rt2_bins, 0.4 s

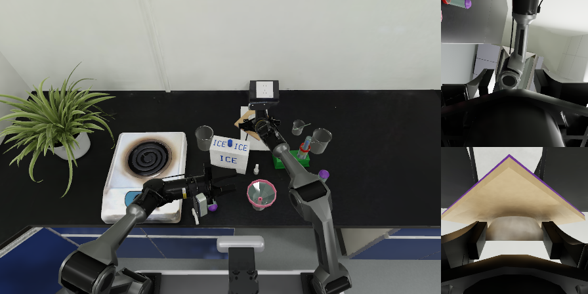R 603 -116 155, 77 7 -63, -8 100 1, 66. L 243 -4 310, 18 -98 -5, 24 0 97, 52. Camera -117 17 998, 57 1 -82, 0 -100 -2

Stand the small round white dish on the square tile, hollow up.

0 128 128 128 128 128 128 181 129 128 128 127 129 128 97
